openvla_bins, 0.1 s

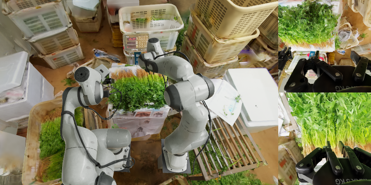R 103 -164 1219, 3 50 86, -100 0 3, 28. L -227 -66 956, 5 3 100, -100 2 5, 88. Camera 1231, -2 -50 -87

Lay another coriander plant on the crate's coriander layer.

148 131 123 129 131 133 82 128 128 128 128 128 128 255
